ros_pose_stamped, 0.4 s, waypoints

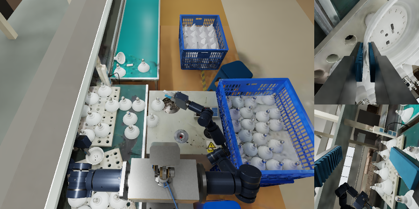R 565 -19 408, 51 86 -5, 17 -16 -97, 60. L 208 505 189, -42 -30 -86, -20 -89 41, 7. Camera -137 19 1407, 52 2 -85, 2 -100 0
right_pose: {position: {x: 0.5651, y: -0.0188, z: 0.4081}, orientation: {x: -0.717, y: 0.108, z: -0.257, w: 0.638}}
right_gripper: {position: 0.0599}
left_pose: {position: {x: 0.2082, y: 0.5051, z: 0.1886}, orientation: {x: 0.952, y: -0.144, z: -0.193, w: 0.188}}
left_gripper: {position: 0.0067}

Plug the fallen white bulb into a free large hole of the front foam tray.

right_gripper: {position: 0.0597}
left_pose: {position: {x: 0.2076, y: 0.5048, z: 0.1887}, orientation: {x: 0.953, y: -0.146, z: -0.191, w: 0.186}}
left_gripper: {position: 0.0618}
